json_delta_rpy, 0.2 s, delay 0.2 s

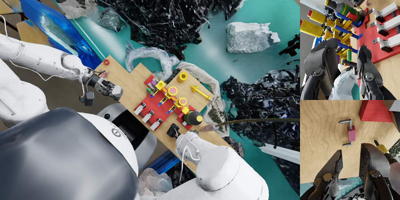R 311 -292 87, 23 -21 -95, 96 22 18, 22. L 199 130 240, 20 -97 -15, -57 1 -82, 24. Camera 241 -31 985, 6 6 -100, 69 -73 0

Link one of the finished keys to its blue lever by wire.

{"right": {"position": {"x": 1.1, "y": -1.3, "z": -5.3}, "grip": 0.18}, "left": {"grip": 0.21}}
